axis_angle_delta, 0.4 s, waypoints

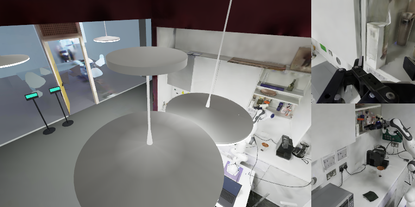R 557 56 750, 71 69 -16, 70 -72 -1, 73. Camera -2002 22 2045, 65 54 -53, 64 -77 0

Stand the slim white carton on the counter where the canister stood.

position: 6.8 6.8 -0.4; rotation: -0.58 0.13 0.80 1.9; gripper: 7.4
